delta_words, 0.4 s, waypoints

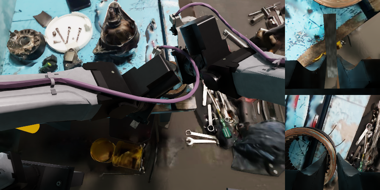R 86 530 279, -23 78 58, 93 1 37, 17. L -33 525 161, 21 92 32, 82 1 -57, 18. Camera 562, -6 93 36, 100 6 0

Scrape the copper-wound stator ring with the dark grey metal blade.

R left 2 down 4 near 3 tipright 1 close 17 L right 6 away 9 tipaway 0 close 13
